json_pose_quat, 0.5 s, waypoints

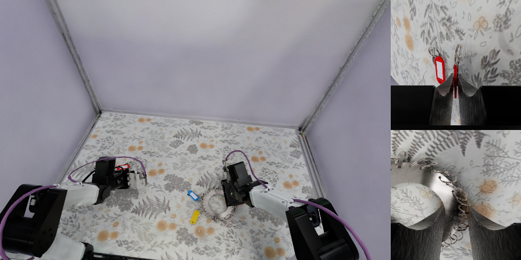R 292 -176 17, 43 14 -89, 31 -95 0, 33. L 349 286 30, 68 -26 -69, -74 -20 -65, 5. Camera -87 -32 847, 67 4 -74, 9 -100 3
{"right": {"position": [0.292, -0.176, 0.017], "rotation": [0.036, -0.960, -0.155, -0.232], "gripper": 0.033}, "left": {"position": [0.349, 0.286, 0.030], "rotation": [0.141, -0.680, 0.618, -0.369], "gripper": 0.005}}

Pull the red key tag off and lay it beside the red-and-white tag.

{"right": {"position": [0.292, -0.173, 0.015], "rotation": [0.043, -0.959, -0.158, -0.233], "gripper": 0.000}, "left": {"position": [0.348, 0.292, 0.023], "rotation": [0.153, -0.680, 0.619, -0.362], "gripper": 0.000}}
